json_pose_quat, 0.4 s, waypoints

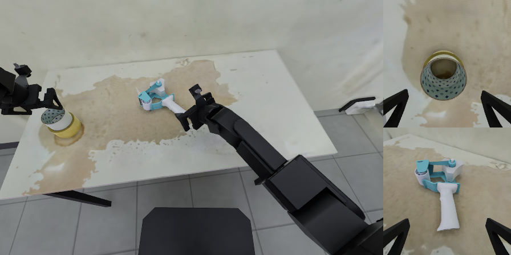R 586 44 104, 63 62 -47, 70 -71 0, 100. L 552 528 136, 18 0 -98, 19 -98 3, 99. Base. Camera 218 26 604, 50 1 -87, 1 -100 0
{"right": {"position": [0.586, 0.044, 0.104], "rotation": [0.196, -0.794, -0.324, -0.476], "gripper": 0.100}, "left": {"position": [0.552, 0.528, 0.136], "rotation": [0.007, 0.991, 0.096, 0.090], "gripper": 0.099}, "base": [0.000, 0.000, 0.000]}

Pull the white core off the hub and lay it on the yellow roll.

{"right": {"position": [0.587, 0.044, 0.103], "rotation": [0.198, -0.793, -0.328, -0.475]}, "left": {"position": [0.556, 0.528, 0.140], "gripper": 0.100}}
